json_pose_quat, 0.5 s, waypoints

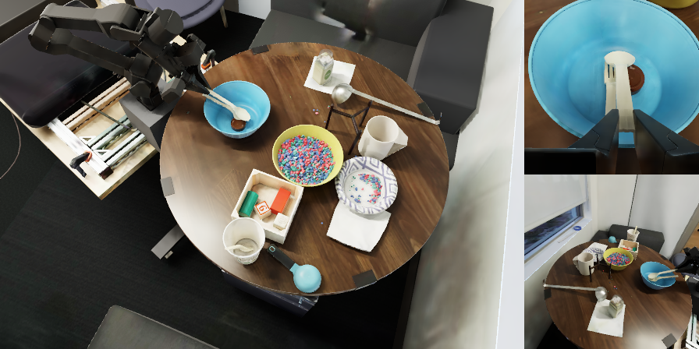R 165 79 108, 66 29 -69, 47 -88 8, 7. Camera 702 -289 872, -31 33 -89, 74 68 0
{"arm": {"position": [0.165, 0.079, 0.108], "rotation": [0.059, -0.888, -0.240, -0.387], "gripper": 0.007}}

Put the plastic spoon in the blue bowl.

{"arm": {"position": [0.164, 0.080, 0.098], "rotation": [0.059, -0.889, -0.236, -0.387], "gripper": 0.001}}
